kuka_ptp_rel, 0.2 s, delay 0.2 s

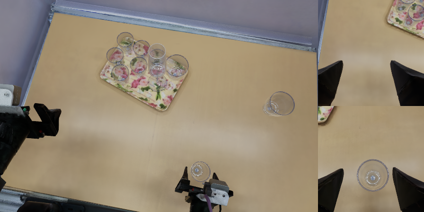R joints 70 62 27 -17 64 49, 208 -145 112, 93 -5 -36, -6 -100 -1, 83. L joints 3 52 47 -24 -1 0, 305 327 213, 86 8 -50, 9 -100 0, 82. Camera 234 -11 757, 24 4 -97, 16 -99 0

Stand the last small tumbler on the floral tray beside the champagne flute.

R: PTP_REL {A1 0.00, A2 -0.33, A3 -0.19, A4 0.35, A5 -0.17, A6 -0.36}
R: GRIP(82.9)
L: GRIP(83.2)
